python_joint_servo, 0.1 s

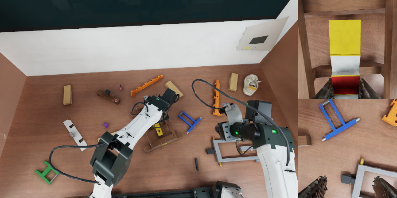R joints -14 66 64 -65 -11 -22, 253 -279 221, 42 9 -90, 18 -98 -1, 48. L joints -40 120 98 -59 -11 -54, 359 -4 107, 23 4 -97, 26 -97 2, 22. Camera 57 43 865, 48 -3 -88, -7 -100 -1
right.servo_j([-0.245, 1.146, 1.116, -1.141, -0.198, -0.392])
right.gripper.move(0.048)
left.servo_j([-0.694, 2.101, 1.713, -1.037, -0.184, -0.947])
left.gripper.move(0.022)

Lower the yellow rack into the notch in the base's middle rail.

left.servo_j([-0.707, 2.144, 1.654, -0.933, -0.224, -1.000])
left.gripper.move(0.000)
